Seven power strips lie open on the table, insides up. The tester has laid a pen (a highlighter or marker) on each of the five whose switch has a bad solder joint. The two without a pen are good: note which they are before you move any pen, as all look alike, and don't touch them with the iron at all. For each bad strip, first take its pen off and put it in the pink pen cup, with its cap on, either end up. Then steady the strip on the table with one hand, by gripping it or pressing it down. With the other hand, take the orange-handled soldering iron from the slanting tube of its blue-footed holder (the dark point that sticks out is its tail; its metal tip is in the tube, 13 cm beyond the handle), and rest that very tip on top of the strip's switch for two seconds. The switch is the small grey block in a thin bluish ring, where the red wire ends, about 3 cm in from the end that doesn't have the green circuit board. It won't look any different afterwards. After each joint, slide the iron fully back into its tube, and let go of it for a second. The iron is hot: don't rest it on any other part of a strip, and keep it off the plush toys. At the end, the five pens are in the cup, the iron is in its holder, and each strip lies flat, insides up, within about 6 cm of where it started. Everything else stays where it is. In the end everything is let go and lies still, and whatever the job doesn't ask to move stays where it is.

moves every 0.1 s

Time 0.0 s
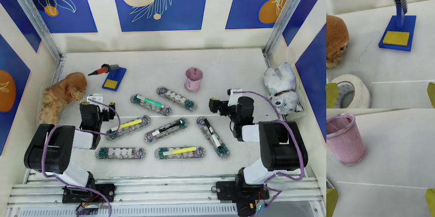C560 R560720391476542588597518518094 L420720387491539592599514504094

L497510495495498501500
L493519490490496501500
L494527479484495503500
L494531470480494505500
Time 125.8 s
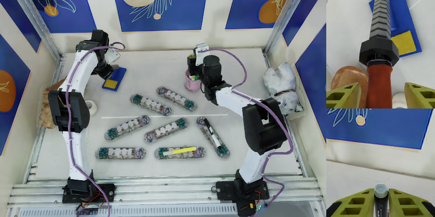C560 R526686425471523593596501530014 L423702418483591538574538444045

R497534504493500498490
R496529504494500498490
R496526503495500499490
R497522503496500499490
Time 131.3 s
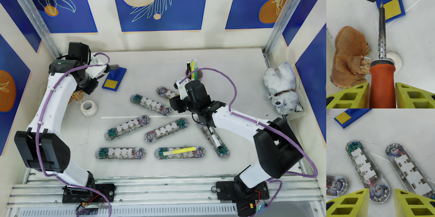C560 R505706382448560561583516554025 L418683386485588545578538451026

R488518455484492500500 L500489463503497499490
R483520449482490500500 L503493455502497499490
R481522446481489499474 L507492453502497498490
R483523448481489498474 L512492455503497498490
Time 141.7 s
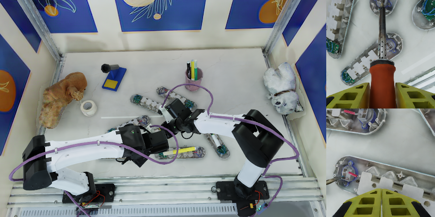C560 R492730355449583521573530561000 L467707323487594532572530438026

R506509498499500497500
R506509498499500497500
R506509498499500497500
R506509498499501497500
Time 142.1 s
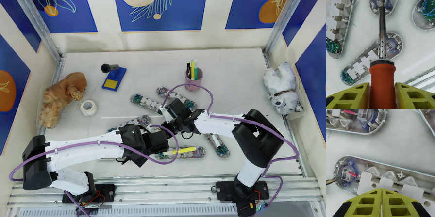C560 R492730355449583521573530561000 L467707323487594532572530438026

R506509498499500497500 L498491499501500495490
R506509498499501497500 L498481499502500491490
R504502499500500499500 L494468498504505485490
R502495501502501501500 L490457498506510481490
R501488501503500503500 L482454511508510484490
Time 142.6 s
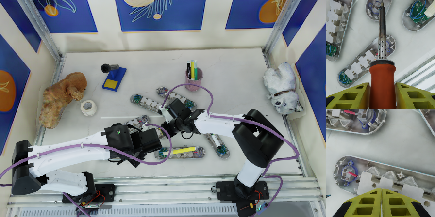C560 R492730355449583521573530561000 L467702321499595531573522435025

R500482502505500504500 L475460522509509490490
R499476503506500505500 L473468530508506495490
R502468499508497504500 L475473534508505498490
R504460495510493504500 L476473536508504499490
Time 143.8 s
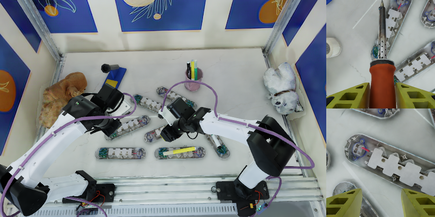C560 R497723349453587517562518576041 L444689345499594535573525436025

R496471493509484498500 L475474543511498502490
R496473495509487499500 L481476535511499501490
R497475494508487499500 L482475536512500502490
R498476493508486498500 L480474540512500503490
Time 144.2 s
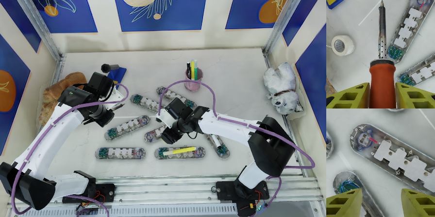C560 R498722347457589514555513583041 L438687352495593535574527438025

R497475493508484497500 L474472547512498504490
R496476496508487499500 L480474539512499503490
R497478495507487498500 L480474538512500503490
R499480493507486497500 L477472539512499504490
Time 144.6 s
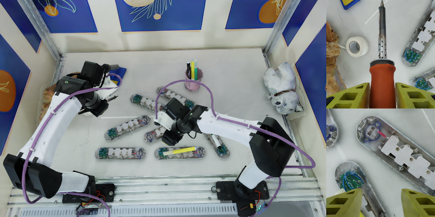C560 R498721344462592511544507589041 L430685362491593536574531441025

R498480492507485495500 L471470546512498505490
R497481494506488497500 L478474538512499504490
R498483494506487496500 L477475537511498504490
R500487493505486495500 L474475538511497504490
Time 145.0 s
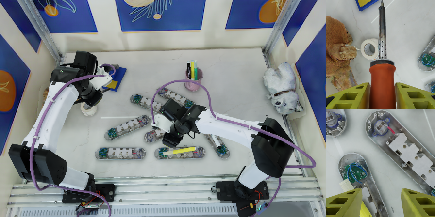C560 R499719342467594511536502593041 L425683370488592537575533442025

R500488491505485494500 L469473544512494505490
R501489488505482491500 L474480546510495504490
R502489486505479489500 L482485547508497504490
R503489485506477487500 L490489545508498503490
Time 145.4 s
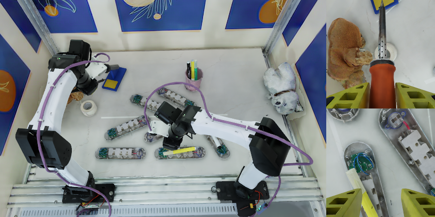C560 R499718338476597509518496598041 L418683383484592536577534446025

R504489485506478487500 L494491540507499503490
R505490489504483490500 L495488528508499503490
R504493489503484490500 L494482520509499503490
R504495489503483489500 L493479513510499502490
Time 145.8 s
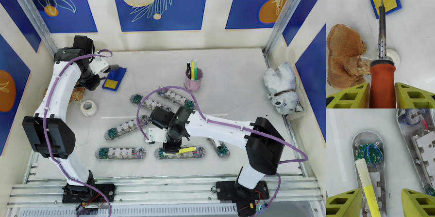C560 R500718334487599508500492600041 L419686389484593534576533445025

R502494490503486492500 L493478513510499502490
R500496492502489494500 L493479512510499503490
R499497496501493496500 L493479512510499503490
R497499497500495497500 L493482511509499502490
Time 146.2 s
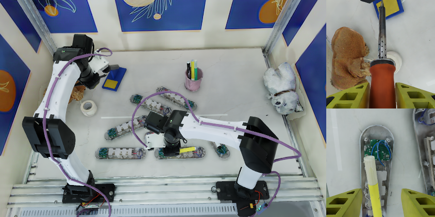C560 R500720331494600508490492599041 L419684391484592537576535446025

R496499497500495498500 L493485507507499502490
R496498496500496499500 L494488504505498502490
R495497496500496499500 L496491501504499502490
R495497497500496499500 L499493499
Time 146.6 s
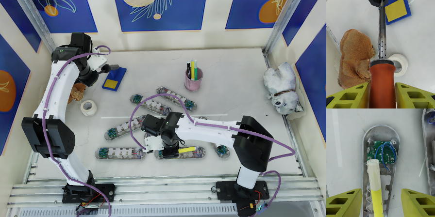C560 R499723330498600507488493599041 L417682393482590540576539448025

R496495498500496500500 L500494498
R497493499500497501500 L501497497
R497491499500497501500 L501500498
R497490499 L501503499
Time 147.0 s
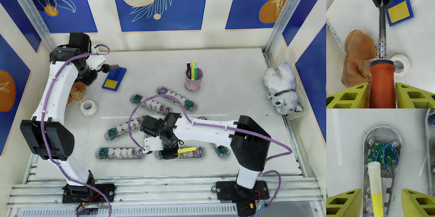C560 R499724330499600506487494599041 L417680392481589543576540449025

R497490499 L501504499
R498491499 L501504499
R499492498 L501504499
R500494498 L501504499
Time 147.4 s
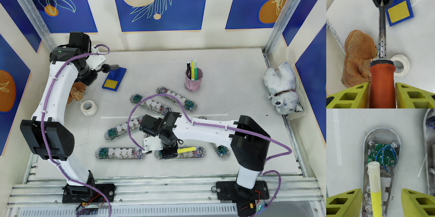C560 R499723330499600506485494599041 L417680392481589543576540449025

R500495499 L501504499
R499495500 L501504499
R498495500 L500503499
R498496500 L500502500
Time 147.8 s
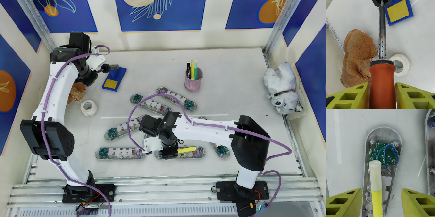C560 R499722330499600506484494599041 L417680392481589542576540449025

R499496500
R499497500
R499497500
R499498500
hold
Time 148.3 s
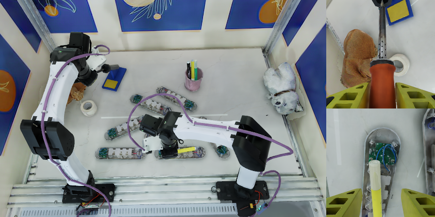C560 R498721330498600506484493599041 L417680392481589542576540449025

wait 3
R501504500500500499500 L501504501498500500490
R502509499499499498500 L500506501
R504516498498499495500 L501510506497500500490
R506523497497499493500 L502514511496500500490
R508528497496499491500 L503516515496500500490
R509533496495499489500 L503514517497500500490
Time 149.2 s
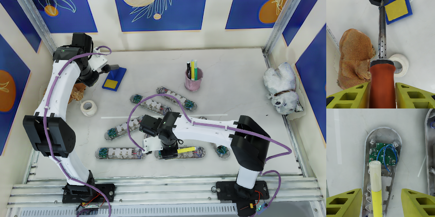C560 R499723330500600505484495599041 L417684394481590539576539448025

R508530496495499490500 L502505513
R507523497497499492500 L502502507
R506517497498499495500 L502501505
R506515498498499495500 L502501505
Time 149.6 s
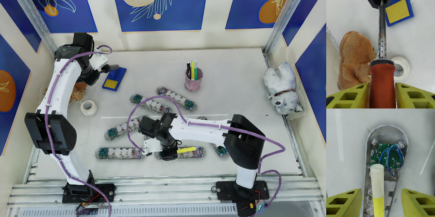C560 R499726329503600504484497599041 L417685395481590539576539448025

R506515497498499495500 L503503508
R506515497498499495500 L504506511498501500490
R505514498498499496481 L505511516497501500490
R504511498498499497481 L507515520497501500490
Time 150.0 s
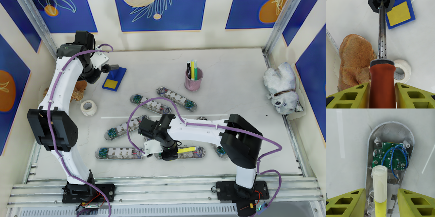C560 R500729329507600502483499599028 L417687399481590538576538447025

R503509499499499498489 L510519524496502500490
R501508500499500498500 L511522527496502500490
R500506500 L511525528496502500490
R499504501 L510524525496502500490
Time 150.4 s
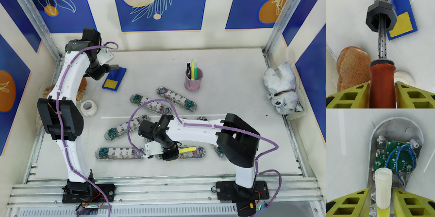C560 R501731328509600501483501598023 L420693408482591536575537445025

R499502501 L508517517497501500490
R499502501 L507515514497501500490
R499502501 L507513512
R499502501 L507513511
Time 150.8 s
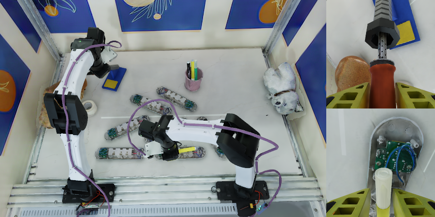C560 R501731328509600501482501598023 L421697413482591536574537444025

R499502501 L506512509
R499502501 L505510507
R499502501 L505509507
R499501501 L505509505
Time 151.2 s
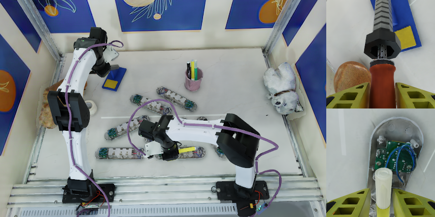C560 R501731328509600501482501598023 L422699416482592536574537444025

R499501501 L505509505498501500490
R499501501 L505509506
R499501501 L505507504
R499501501500500500485 L504506503
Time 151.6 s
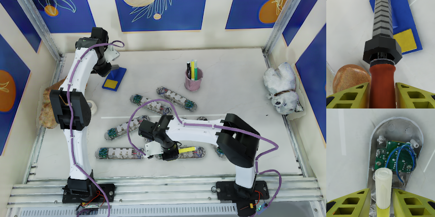C560 R501731329509600502482500598019 L423701418482592535574536443025

R499501501500500500485 L504505501
R500501499499500500493 L503504501
R500501499499500500495 L503504501
R500501499499500500495 L503504501
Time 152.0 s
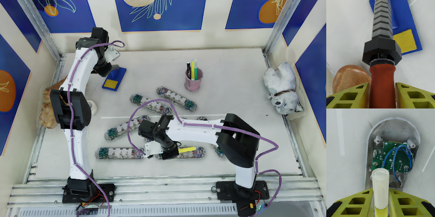C560 R501731329509600502482499598014 L423701418482592535574536443025

R500501499499500500495 L503504500
L503503499
L503502499
L503503499
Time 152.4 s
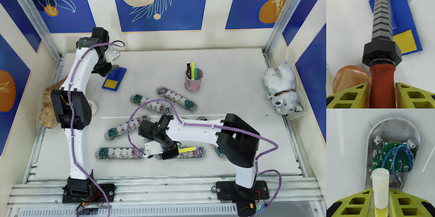C560 R501731329509600502482499598014 L423701418482592535574536443025

L502502499
L502502499
L502502499
L501502499
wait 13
R498492500500500503490 L500502500499500500521
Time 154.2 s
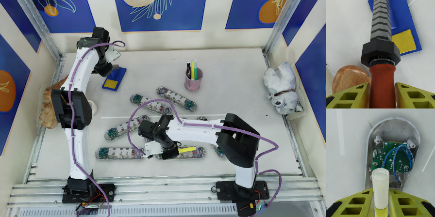C560 R501731329509600502482499598014 L423702418482592535573536443026

R496483501502500506490 L500502500499500500521
R492469503505501512490 L500501500499500500519
R487455506507501518490
R487455505507501517490 L496499500
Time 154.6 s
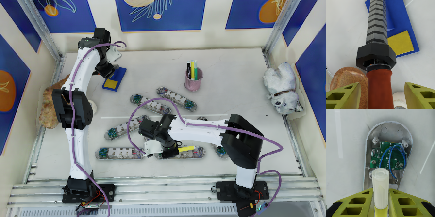C560 R500728329506600504483497598014 L425702418482592534573536442045

R488450510509502521490 L496498500
R490449513510504523490 L496497500
R492458512509504519490 L497497499
R496457517509507521490 L499495504503499500500
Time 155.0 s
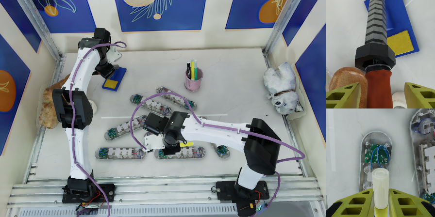C560 R498716331489599512485486598014 L425703418482592534573535442045

R499460524510510523490 L500493508505500499500
R505460532511513525490 L500493507505499499500
R505457536512515528490 L500494507505499499500
R505455538513516529490 L499494506505499499500
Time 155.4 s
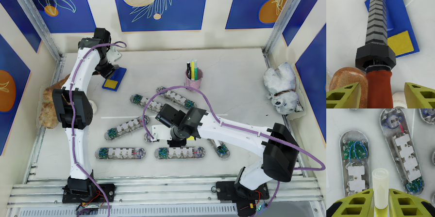C560 R502710340475594523499476597014 L425703418482592534573536442045

R505455537513516530490 L499494506506500499500
R504454536513515530490 L499494505506500499500
R502452535514515531490 L499494503505500499500
R501451536514515532490 L499489503506500499500
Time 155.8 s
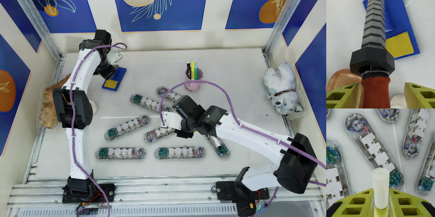C560 R507705348464587535517470594014 L425705419482592534573535442045

R502450537514515532490 L498485502507499499500
R504447538515515532490 L498485500506499499500
R505444538517515532490 L498487499505499499500
R505442537518515532490 L497492497
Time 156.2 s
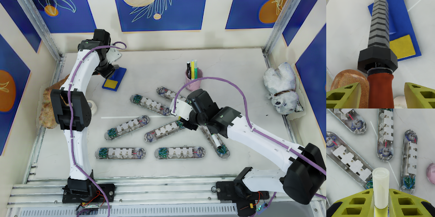C560 R512699359455575549538467586014 L425703419483591538574537444045

R506441536518515532490 L497497494500499500500
R506439537519515533490 L497497495
R508438537519515533490 L497495497
R511436536520515533490 L497495497
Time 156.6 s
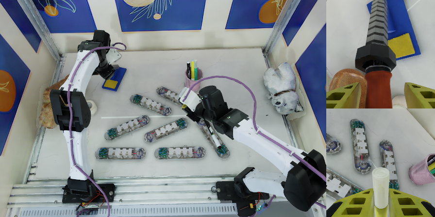C560 R517693370451558565560468574014 L425703418483591538574537444045

R513433535521515532490 L497495497
R514431534522515532490 L497495497
R514429533523515532490 L498495497
R516429533523515532490 L499496497
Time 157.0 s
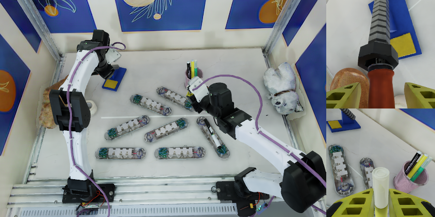C560 R521687379452543577575474561014 L424703418483591538574538444045

R517431533523515532490 L499498497
R521434532523516531490 L500501497
R524438530522516530490 L500503497
R524443532521516528490 L500504498
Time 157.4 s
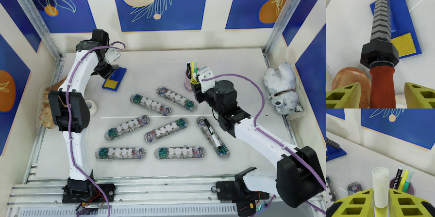C560 R526678389457521588588486546014 L424702418483591539574538445045

R524445536520515527490 L500502498
R519459539515512521490 L500502499
R515466540512509516490 L500502499
R511461534512507513490
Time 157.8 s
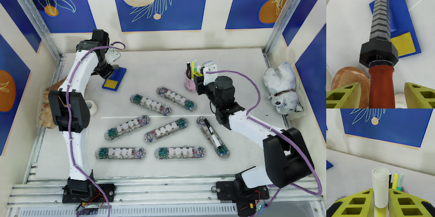C560 R530682401465518592593496537014 L424702418483591538574538445045

R508457533513505511490
R507457531513503509490
R506460531512503508490
R505460521512502508490
